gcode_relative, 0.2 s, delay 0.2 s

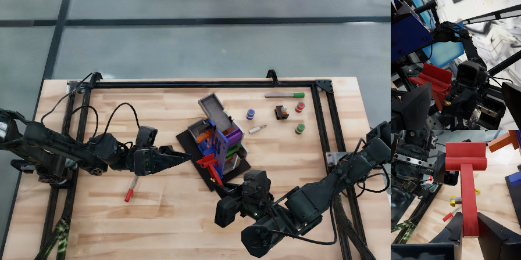R -98 -43 261, 56 73 -40, 48 -68 -56, 12. L -38 48 300, -8 -96 27, -43 28 86, 62. Camera -310 11 1041, 43 1 -90, 0 -100 -1

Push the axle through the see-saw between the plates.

T1 G91 G1 X-1.4 Y-5.0 Z-11.1 A-2.4 B-0.5 C0.7 S0.0
T2 G91 G1 X0.0 Y0.0 Z0.0 A0.0 B0.0 C0.0 S61.8
